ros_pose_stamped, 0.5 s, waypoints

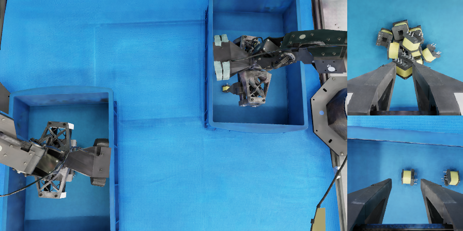R 73 -155 81, -3 35 -94, 100 5 -1, 30. L -113 218 67, 5 -2 -100, -100 6 -5, 13. Camera -163 9 802, 21 -4 -98, 0 -100 4
right_pose: {position: {x: 0.0727, y: -0.1549, z: 0.0809}, orientation: {x: -0.678, y: -0.713, z: -0.121, w: 0.133}}
right_gripper: {position: 0.0301}
left_pose: {position: {x: -0.1135, y: 0.2184, z: 0.0671}, orientation: {x: -0.685, y: 0.728, z: -0.023, w: 0.010}}
left_gripper: {position: 0.0131}

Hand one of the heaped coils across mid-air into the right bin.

right_pose: {position: {x: 0.0571, y: -0.1111, z: 0.1428}, orientation: {x: -0.574, y: -0.725, z: -0.208, w: 0.319}}
right_gripper: {position: 0.0309}
left_pose: {position: {x: -0.0776, y: 0.1498, z: 0.1364}, orientation: {x: -0.515, y: 0.821, z: -0.236, w: 0.067}}
left_gripper: {position: 0.0000}
